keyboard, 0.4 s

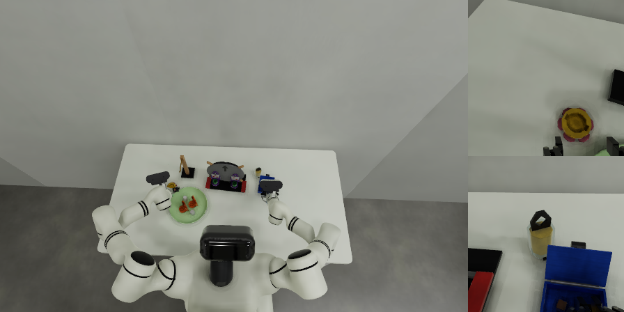R 167 1305 529, 1 76 64, 100 0 -2, 10. L -331 1270 513, -13 87 48, 96 0 27, 55. Camera 1330, -1 87 49, 100 1 0

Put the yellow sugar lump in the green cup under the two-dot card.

R> r3 w1 x7
